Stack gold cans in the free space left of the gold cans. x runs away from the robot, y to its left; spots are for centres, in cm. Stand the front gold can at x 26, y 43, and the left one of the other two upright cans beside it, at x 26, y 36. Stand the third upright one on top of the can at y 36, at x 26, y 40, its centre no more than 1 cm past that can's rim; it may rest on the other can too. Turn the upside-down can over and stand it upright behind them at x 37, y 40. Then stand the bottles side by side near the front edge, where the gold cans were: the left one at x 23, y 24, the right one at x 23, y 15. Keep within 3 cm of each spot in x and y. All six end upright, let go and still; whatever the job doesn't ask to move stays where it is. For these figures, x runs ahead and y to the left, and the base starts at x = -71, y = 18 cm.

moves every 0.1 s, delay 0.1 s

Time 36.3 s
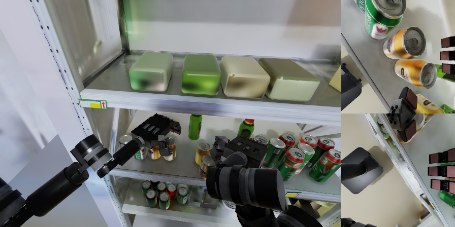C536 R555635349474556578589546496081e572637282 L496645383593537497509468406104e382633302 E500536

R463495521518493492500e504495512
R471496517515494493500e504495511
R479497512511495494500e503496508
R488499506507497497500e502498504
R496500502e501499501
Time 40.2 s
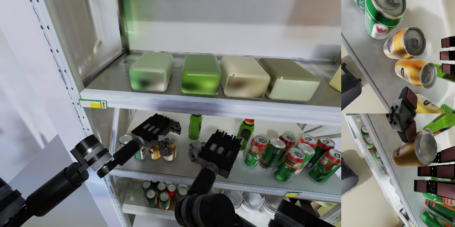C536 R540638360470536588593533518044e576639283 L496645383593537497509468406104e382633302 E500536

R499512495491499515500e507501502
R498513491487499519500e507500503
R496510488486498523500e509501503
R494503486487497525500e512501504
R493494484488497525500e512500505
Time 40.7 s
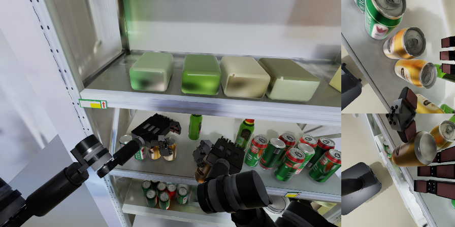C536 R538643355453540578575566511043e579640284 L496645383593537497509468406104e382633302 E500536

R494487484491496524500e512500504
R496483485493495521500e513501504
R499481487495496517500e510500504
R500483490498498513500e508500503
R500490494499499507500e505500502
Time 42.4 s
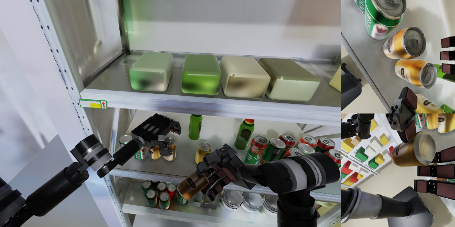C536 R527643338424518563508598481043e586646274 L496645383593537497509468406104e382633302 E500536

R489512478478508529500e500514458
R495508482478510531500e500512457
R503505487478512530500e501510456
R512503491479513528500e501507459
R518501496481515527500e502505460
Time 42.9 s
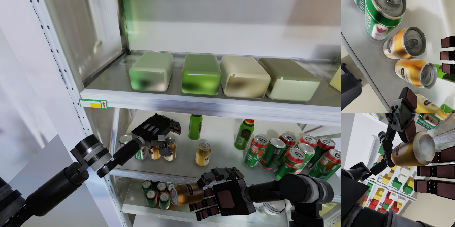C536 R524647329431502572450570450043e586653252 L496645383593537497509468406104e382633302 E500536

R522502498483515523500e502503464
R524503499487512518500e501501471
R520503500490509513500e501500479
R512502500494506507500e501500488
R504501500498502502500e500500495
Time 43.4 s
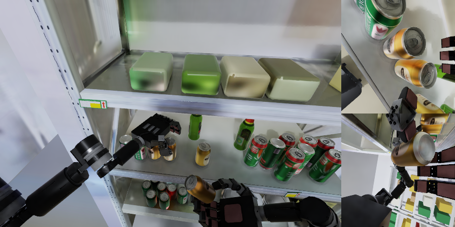C536 R534647328449500586419533452043e586654237 L496645383593537497509468406104e382633302 E500536

hold
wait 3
L501499499501500499500e501503497
L506496495501501496500e502507493
L513493490502503492500e503511488
L517490486503505488500e504515483
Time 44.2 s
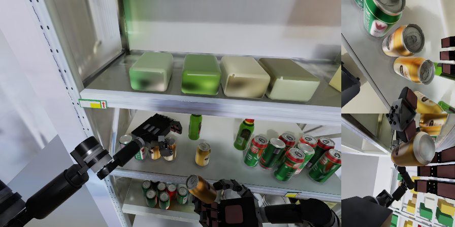C536 R535648328450501587418532452043e587654236 L499643382595532496506469405104e383635299 E500536

L519487481503506486500e505518478
L519485476504507485500e507520474
L517483471504508484500e507521469
L514484467504509483500e508521466
L511485462504509483500e508520463
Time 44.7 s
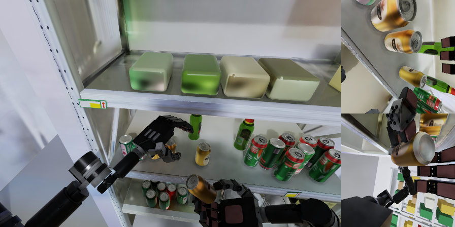C536 R535648328450501587418532452043e587654236 L509634368598505483485478404104e386645286 E500536

L507487459503509484500e507519462
L503490457504510486500e508517461
L500494456505510488500e508514462
L498497456504509489500e507512464
L497500459502509491500e506509467
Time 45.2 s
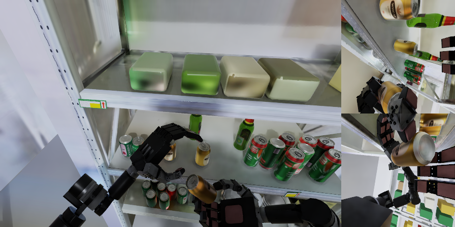C536 R535648328450501587418532452043e587654236 L511627344591479463461494408104e390654266 E500536

L497501463502508493500e506506471
L497502468502506495500e504505476
L497503477501505497500e503503482
L498502487501503498500e502501490
L499500496e501500496
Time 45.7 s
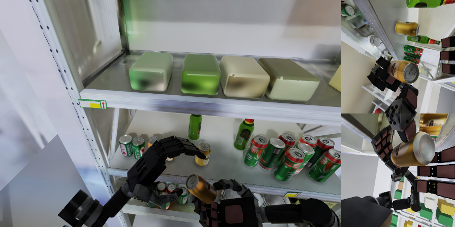C536 R535648328450501587418532452043e587654236 L510627327582471451450502414104e392657253 E500536

hold
hold
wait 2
R498496499501499500500
R495493499502498500500
R491490500
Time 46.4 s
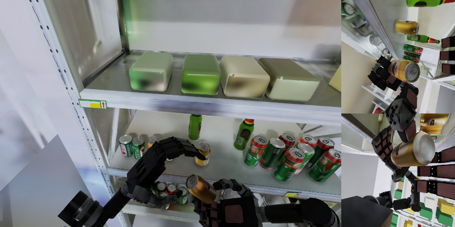C536 R534647328449500586419532452043e586654236 L509627327582471451449503414104e392657252 E500536

R488487500
R486485500
R484483500e498500506
R490490500e504501503
R496497498
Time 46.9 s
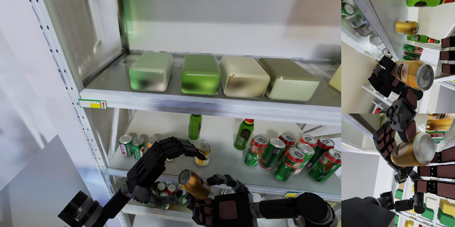C536 R528640328449500586419532452043e584653239 L509627327582471451449503414104e392657252 E500536

R497498499
R498499499
R498499499
R498498499e508502499
R498498499e509503499
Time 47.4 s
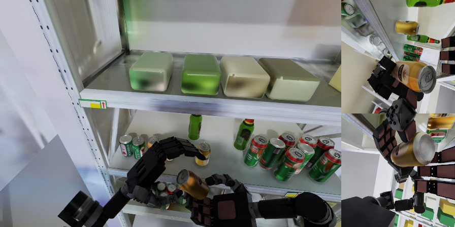C536 R526639328449500586419532452043e584653239 L509627327582471451449503414104e392657252 E500536

R498500499
R498499499
R499498499
R498498499
R498499499
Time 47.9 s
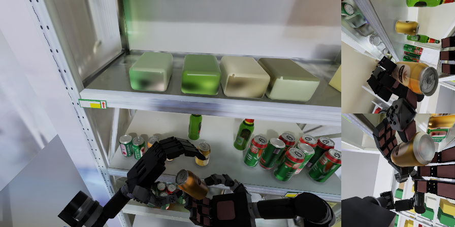C536 R525638327449500586419533452043e586654239 L509627327582471451449503414104e392657252 E500536

R498499499e506502499
Re508502500
hold
hold
hold
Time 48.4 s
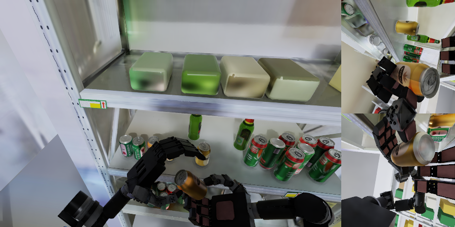C536 R524638327449500586419533452043e587654239 L509627327582471451449503414104e392657252 E500536

hold
L500500500500500500460
L500500500500500500460
L500500500500500500485
L500500500500500500481
hold
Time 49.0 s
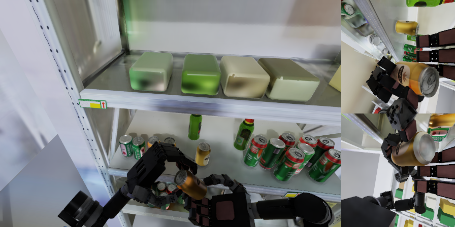C536 R524638327449499586419533452043e587654239 L509627327582471451449503414047e392657252 E500536

hold
hold
hold
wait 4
R500500500500500500540
R500500500500500500540
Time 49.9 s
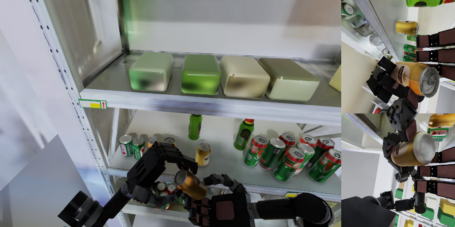C536 R524638327449499586419533452057e587654239 L509627327582471451449503414046e392657252 E500536

R500500500500500500513
hold
hold
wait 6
L495497500
L489495499
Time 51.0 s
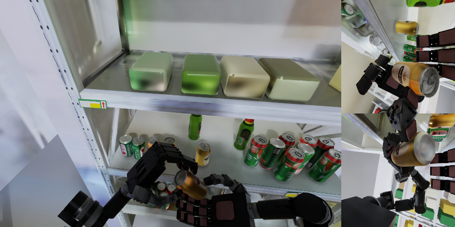C536 R524638327449499586419533452084e587654239 L509627327582471451449503414046e392657252 E500536

L492497499
L487488500
L479478501
L477476501
L477476501
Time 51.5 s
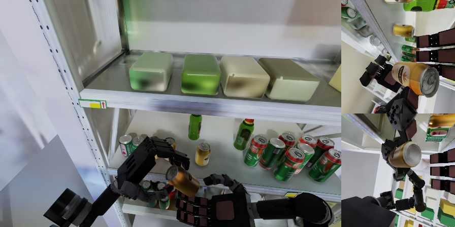C536 R524638327449499586419533452084e587654239 L501620327582471451449502414046e384657253 E500536

L486487501
L497498500
hold
hold
L504501512500497502500e502499507
L513505543500491506500e512495525
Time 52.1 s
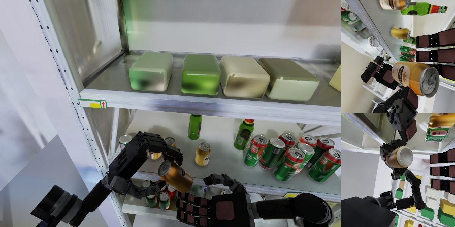C536 R524638327449499586419533452084e587654239 L496615328583472452450502413046e380656257 E500536

L522509577500484510500e525488544
L528510598500480514500e535480558
L530508602501479518500e540471564
L525505597502479521500e540464561
L519500580502482520500e536462552
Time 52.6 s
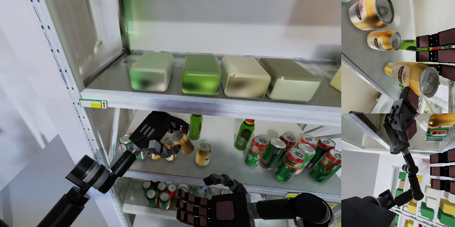C536 R525638327449499586419533452084e587654239 L509622376599498485485494401046e394647281 E500536

L511497559502485517500e530467537
L506496533501491510500e518478522
L503497511501497504500e507491508
L501499501
hold
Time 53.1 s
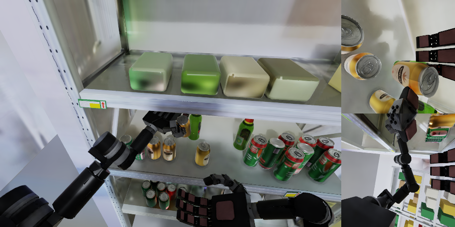C536 R524638327449499586419533452084e587654239 L513622397598520504505495400046e406634296 E500536

hold
hold
L485506523496492501500e507496502
L453531561485476505500e525486503
L438560563474470509500e537480503
L460557529476480507500e529483501
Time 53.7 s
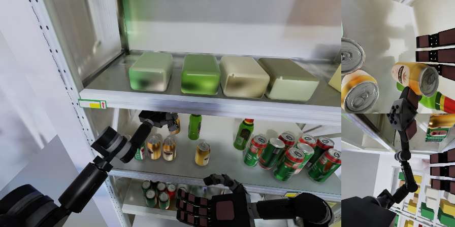C536 R524638327449499586419533452084e587654239 L499633414593529524530481407046e411631297 E500536

L488526506490493503500e512493500
L500502501
L500500500
hold
hold
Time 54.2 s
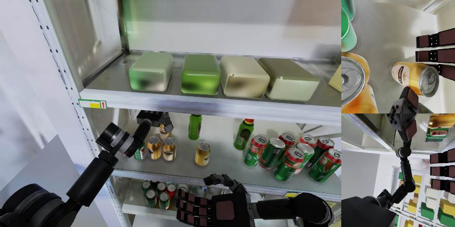C536 R524638327449499586419533452084e587654239 L492643419588537530542469415046e418628297 E500536

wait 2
L499506499
L498511498
L499508499
L500504500
L500504500
L500503500501500500529
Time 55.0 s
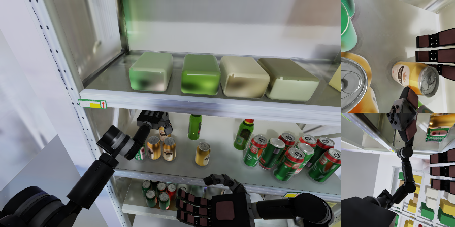C536 R524638327449499586419533452084e587654239 L492647418588537530542469415046e418629296 E500536

L500501500501500500529
L499500499500500500507e496500503
Le495500503
hold
hold
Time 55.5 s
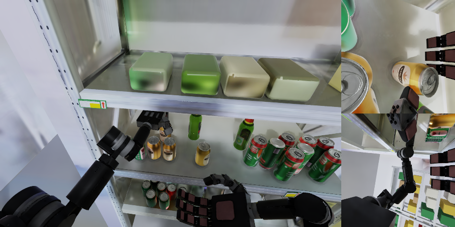C536 R524638327449499586419533452084e587654239 L492647418588536530542470414073e417629296 E500536

hold
L501498497500500500507
L501496495500500500507
L500484497
L500471499
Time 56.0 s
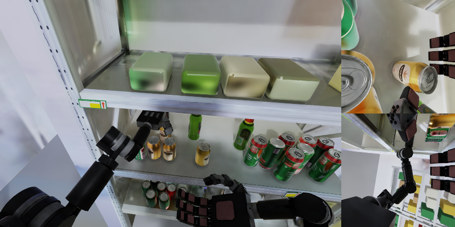C536 R524638327449499586419533452084e587654239 L492645417588537530542470414081e417629296 E500536

L500467500
L500468500
L501482500e493493511
L501495501e494496506
hold
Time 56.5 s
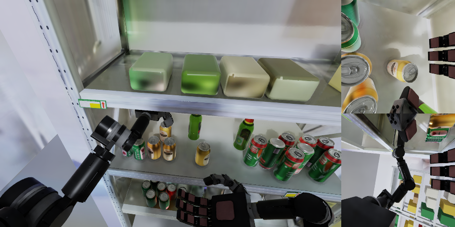C536 R524638327449499586419533452084e587654239 L492632417588536530542470414080e415626301 E500536

hold
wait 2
L515499490500503500500e503500499
L553497464500510500500e510499497
L588496435500517501500e518497495
L598499417501521502500e521496494
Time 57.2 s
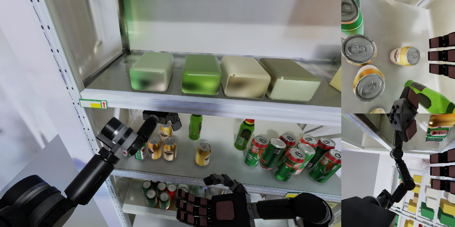C536 R524638327449499586419533452084e587654239 L508632405591537520532469410080e417625300 E500536

L584503418501520503500e518497494
L551505444500513503500e512497497
L519502479500505501500e504498499
L503500497
hold
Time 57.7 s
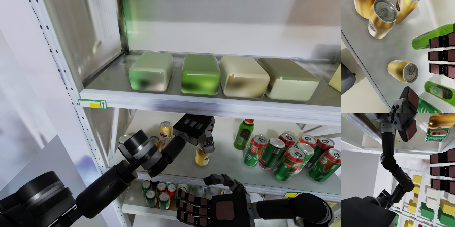C536 R524638327449499586419533452084e587654239 L537633377592540498511471405080e424624298 E500536

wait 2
L500506500
L500512500
L499515500
L499514500
L499514500
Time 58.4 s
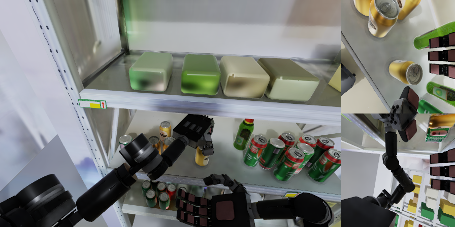C536 R524638327449499586419533452084e587654239 L537637377592540498511471405080e423626297 E500536

L500514500
L500513500e497501501
L500513499e496501502
L499513500
L499514500
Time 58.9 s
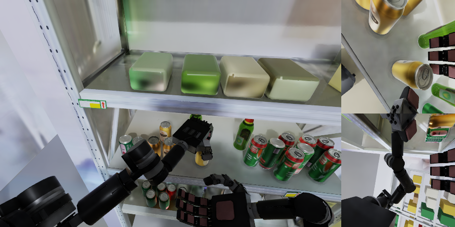C536 R524638327449499586419533452084e587654239 L537644377592540498511471405080e423628295 E500536

L499514500
L500514500
L500514500
L499513500499500499500
L500510503499500499493
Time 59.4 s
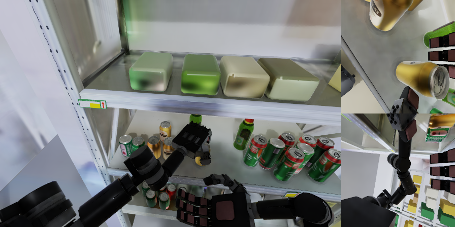C536 R524638327449499586419533452084e587654239 L537652377592539498511471405080e423630293 E500536

L501508506500500500493
L501504504500500501474e500495506
L500501501500499501473e498496506
hold
hold
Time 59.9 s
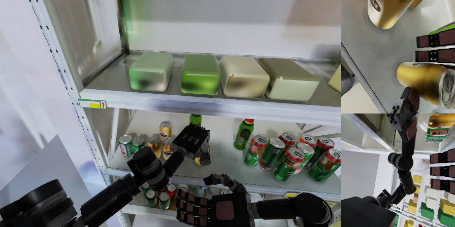C536 R524638327449499586419533452084e587654239 L537655379592539499512470405047e424629294 E500536

hold
L500478500
L500457500
L500450501
L500450501
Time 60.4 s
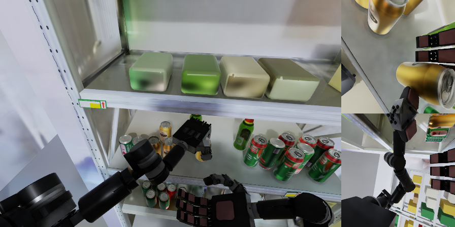C536 R524638327449499586419533452084e587654239 L537643379592540499512470405046e423625298 E500536

L500450501
L500451500
L501472500
L501493501e497494506
Le496497504
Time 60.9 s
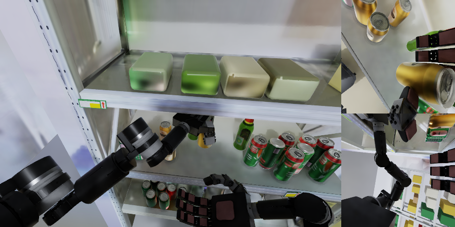C536 R524638327449499586419533452084e587654239 L537623379592539499511470405047e422616306 E500536

hold
hold
hold
L489499504500499499500e491502503
L462496514500496499500e471506509
L432495522500492499500e450510513
